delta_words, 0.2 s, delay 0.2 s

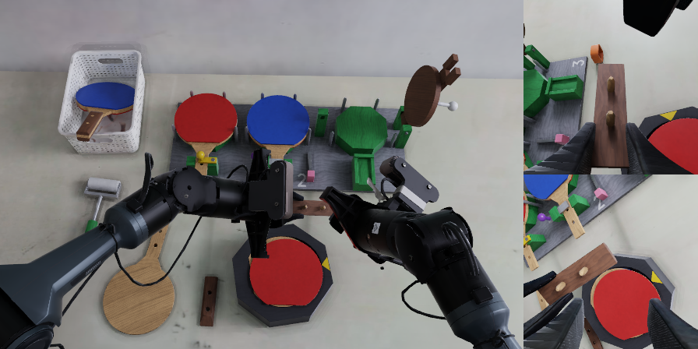R 132 708 284, -23 87 43, 76 44 -48, 45. L 51 749 331, 75 64 18, -2 30 -95, 23. Camera 946, 0 89 46, 100 0 0

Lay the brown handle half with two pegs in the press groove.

R left 2 up 5 near 17 tipaway 8 ccw 19 tipright 6 open 1 L right 0 close 23
